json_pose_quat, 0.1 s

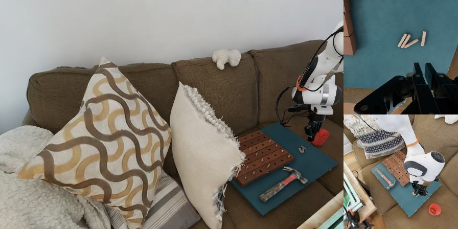R 409 -321 132, -27 2 -96, 10 -99 -4, 13. Camera 1 733 880, 70 -37 -60, -43 -90 5
{"arm": {"position": [0.409, -0.321, 0.132], "rotation": [0.015, -0.989, -0.053, 0.136], "gripper": 0.013}}

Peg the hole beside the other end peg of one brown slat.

{"arm": {"position": [0.425, -0.329, 0.097], "rotation": [-0.009, -0.971, -0.042, 0.235]}}
